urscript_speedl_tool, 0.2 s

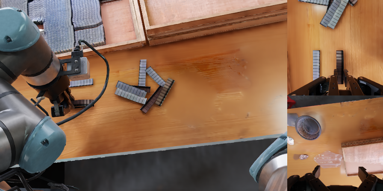R 379 301 353, 1 88 48, -100 0 2, 88. L -248 686 287, -1 100 -1, 10 -1 -99, 17. Camera 713, -8 91 40, 100 9 0

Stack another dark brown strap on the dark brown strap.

speedl(in_tool([0.000, 0.000, 0.000, 0.00, 0.00, 0.00]), a=5) # right
rq_move(0) # right
speedl(in_tool([0.000, 0.001, 0.002, 0.00, 0.00, 0.00]), a=5) # left
rq_move(229) # left
